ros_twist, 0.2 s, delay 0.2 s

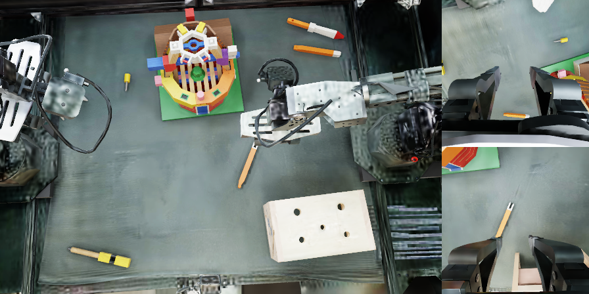R -7 -147 153, 1 4 -100, -2 -100 -4, 36. L 32 267 310, 6 -3 -100, 97 -24 7, 36. Camera -191 -26 901, 23 -2 -97, -5 -100 0

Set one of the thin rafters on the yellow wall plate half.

right_twist: {linear: {x: -0.003, y: 0.040, z: -0.057}, angular: {x: 0.02, y: 0.01, z: -0.51}}
right_gripper: {position: 0.036}
left_twist: {linear: {x: -0.047, y: 0.112, z: -0.066}, angular: {x: 0.02, y: 0.09, z: 0.50}}
left_gripper: {position: 0.038}
